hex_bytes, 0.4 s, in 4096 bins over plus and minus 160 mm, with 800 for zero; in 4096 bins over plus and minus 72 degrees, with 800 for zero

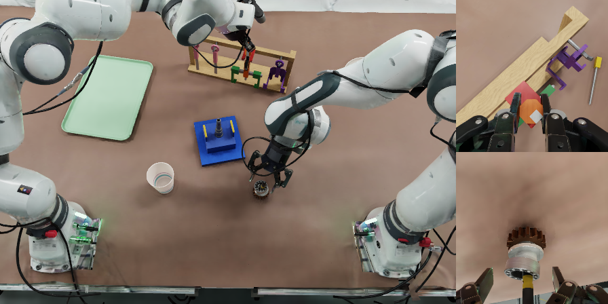R 131 1039 383, -34 75 -56, 85 0 -52, 73. L 89 856 822, 44 85 27, 51 2 -86, 22. Camera 1100, 2 90 44, 100 -2 0

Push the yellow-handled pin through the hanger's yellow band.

8D17D252C7A98466BA254800800800800800800FF1
